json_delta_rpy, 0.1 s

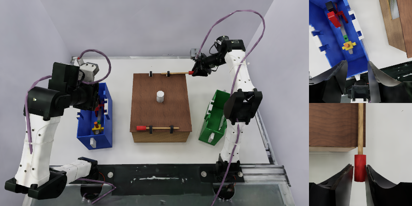R 452 -188 218, 14 77 -62, 98 -1 22, 18. L 211 249 330, 61 -17 -78, -26 -96 0, 35. Camera -162 15 944, 51 -1 -86, -1 -100 0

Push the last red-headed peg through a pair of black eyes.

{"right": {"position": {"x": 0.1, "y": 2.1, "z": 0.2}, "rotation": {"roll": 0.2, "pitch": 0.3, "yaw": 0.0}, "grip": 0.00}}
